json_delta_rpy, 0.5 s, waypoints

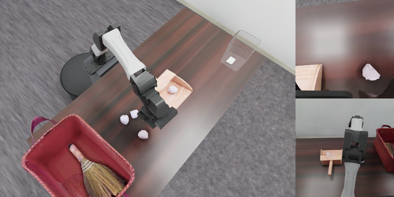R 454 -85 96, 34 3 -94, -9 -99 -6, 58. Camera 676 -361 959, -30 34 -89, 74 67 1

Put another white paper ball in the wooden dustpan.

{"arm": {"position": {"x": 2.0, "y": -67.5, "z": -10.5}, "rotation": {"roll": -3.1, "pitch": -1.9, "yaw": -1.1}, "grip": 0.78}}
